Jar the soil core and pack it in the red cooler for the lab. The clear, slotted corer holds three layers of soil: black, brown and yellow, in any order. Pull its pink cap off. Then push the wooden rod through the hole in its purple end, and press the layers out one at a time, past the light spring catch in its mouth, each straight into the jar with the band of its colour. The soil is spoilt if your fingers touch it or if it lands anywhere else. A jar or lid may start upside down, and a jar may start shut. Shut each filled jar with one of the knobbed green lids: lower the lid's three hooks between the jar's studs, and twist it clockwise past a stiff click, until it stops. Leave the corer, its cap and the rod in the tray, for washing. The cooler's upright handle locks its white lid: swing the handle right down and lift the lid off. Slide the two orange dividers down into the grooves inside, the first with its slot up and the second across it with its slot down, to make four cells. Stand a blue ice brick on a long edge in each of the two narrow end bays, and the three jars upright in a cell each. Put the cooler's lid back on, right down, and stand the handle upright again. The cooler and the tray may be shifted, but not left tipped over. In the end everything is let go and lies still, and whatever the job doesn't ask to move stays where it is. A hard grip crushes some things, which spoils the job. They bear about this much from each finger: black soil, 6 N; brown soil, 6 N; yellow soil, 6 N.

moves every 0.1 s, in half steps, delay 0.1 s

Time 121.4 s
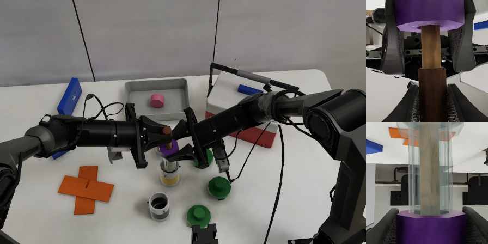C555 R490696364413545482521501402046 L492681365590538523476499597020

R496494496 L496534496493500505490
R498498498 L496528498495500506490
L496526498495498506490
L496524498495498506490
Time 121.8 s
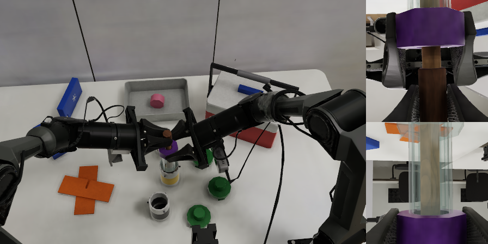C555 R490695364412544481522501402046 L492683364589539522476500597020

L498520498
L498512500
R504504502 L500504500
R504504502
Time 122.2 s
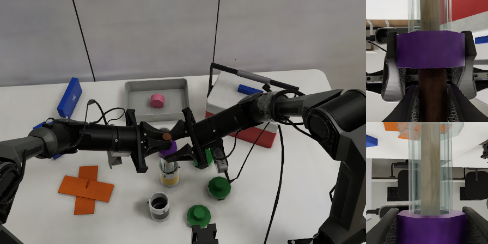C555 R489695363412543480522501403046 L492685364588541522475501597020

R502504502
R502504502
R502504502
R502504502
R502504502
R502502502
R502502502
hold
R502502502
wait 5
R504502504 L500484500
R503502506 L500470500
R503502506 L500440500
